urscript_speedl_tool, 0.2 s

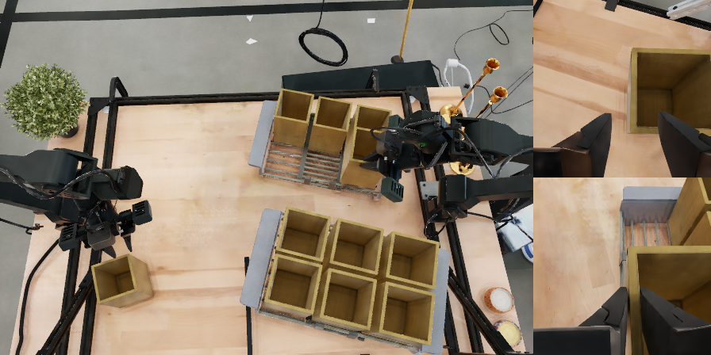R 215 812 351, -68 72 14, 21 0 98, 6. L -311 848 168, 20 82 -54, -94 0 -35, 29. Camera 1034, 0 93 36, 100 0 0

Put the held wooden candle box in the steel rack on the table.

speedl(in_tool([-0.003, 0.002, -0.003, -0.02, -0.01, 0.00]), a=5) # right
rq_move(255) # right
speedl(in_tool([-0.002, 0.002, 0.002, -0.03, 0.02, 0.08]), a=5) # left
rq_move(158) # left
